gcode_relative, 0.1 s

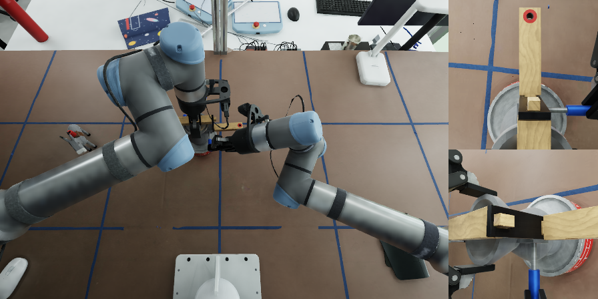R 453 18 110, 11 74 -66, 6 -67 -74, 11. L 525 70 137, -1 5 -100, -100 -9 1, 81. Camera 227 -15 696, 35 -1 -94, -1 -100 1

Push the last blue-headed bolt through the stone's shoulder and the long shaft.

T1 G91 G1 X1.2 Y0.1 Z0.2 A0.0 B0.0 C0.0 S0.2
T2 G91 G1 X0.0 Y0.0 Z0.0 A0.0 B0.0 C0.0 S40.2
